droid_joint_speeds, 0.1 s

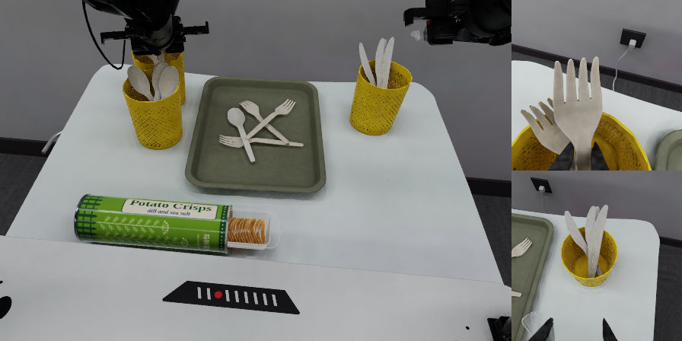R joints 11 68 51 -27 1 0, 345 -246 241, 69 12 -72, 17 -99 0, 30. L joints -21 117 72 -2 -25 -26, 498 175 113, 71 16 -68, 22 -97 0, 10. Camera -166 -13 507, 68 0 -73, 4 -100 3

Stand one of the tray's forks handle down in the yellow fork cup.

[0.00, 0.00, 0.00, 0.00, 0.00, 0.00, 0.64, 0.00, 0.00, 0.00, 0.00, 0.00, 0.00, 1.00]
